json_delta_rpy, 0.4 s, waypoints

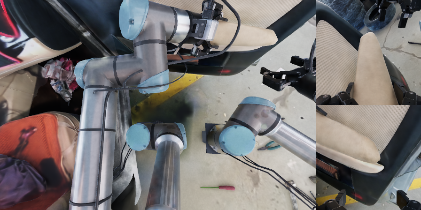R 251 -294 755, 73 22 -64, 33 -94 5, 87. L 345 -113 807, 31 -72 -62, -74 23 -63, 72. Camera 24 6 1220, 20 18 -96, 3 -98 -18

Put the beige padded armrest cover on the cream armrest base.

{"right": {"position": {"x": 0.0, "y": 0.0, "z": -0.1}}, "left": {"position": {"x": 5.8, "y": -5.1, "z": 0.5}, "rotation": {"roll": -1.2, "pitch": 0.3, "yaw": -0.1}, "grip": 0.57}}
